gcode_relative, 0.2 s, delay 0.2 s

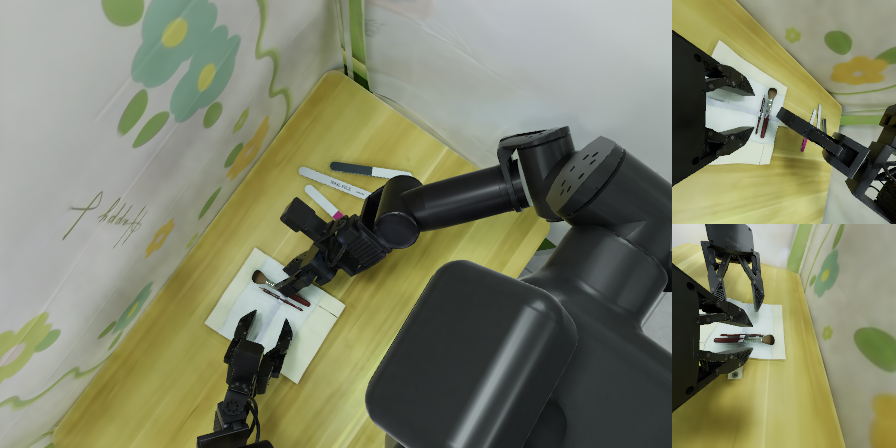R 283 55 59, 29 58 -76, 14 -82 -56, 40. L 259 140 50, 24 -64 -73, -94 -35 0, 60. Camera 207 1 1316, 5 -8 -100, -80 -60 1

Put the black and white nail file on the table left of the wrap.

T1 G91 G1 X1.8 Y1.0 Z1.3 A0.2 B-0.2 C0.0 S41.5
T2 G91 G1 X-0.3 Y0.6 Z-0.7 A0.0 B0.0 C0.0 S59.8
